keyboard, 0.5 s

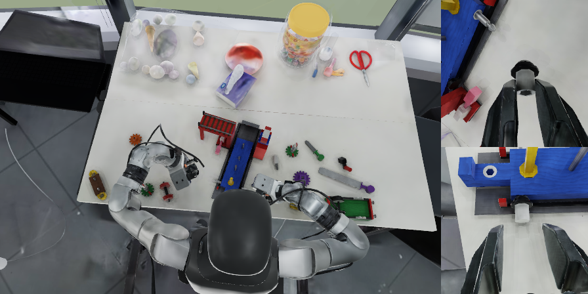R 120 947 243, -67 71 22, 33 1 95, 33. L -75 932 311, 48 88 0, -85 46 -26, 14. Camera 993, 2 92 39, 100 -2 0

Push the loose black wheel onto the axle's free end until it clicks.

R> d1 L> d6 f9 s1 k14 q10 l9 x14
